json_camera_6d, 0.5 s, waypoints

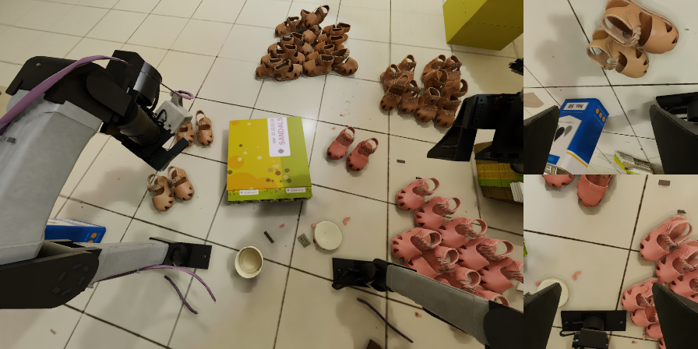R 390 -45 320, 10 -17 98, 99 5 -9, 87. L -302 -51 441, -23 15 96, 76 64 8, 87. Camera 612, -4 -34 -94
{"right": {"position": [0.390, -0.045, 0.320], "rotation": [0.033, -0.985, -0.171, 0.995, 0.049, -0.089], "gripper": 0.087}, "left": {"position": [-0.302, -0.051, 0.441], "rotation": [0.602, -0.754, 0.261, 0.765, 0.639, 0.083], "gripper": 0.087}}

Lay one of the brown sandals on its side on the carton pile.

{"right": {"position": [0.390, -0.045, 0.320], "rotation": [0.033, -0.985, -0.171, 0.995, 0.049, -0.089], "gripper": 0.087}, "left": {"position": [-0.296, -0.030, 0.529], "rotation": [0.778, -0.145, 0.611, 0.249, 0.964, -0.088], "gripper": 0.087}}
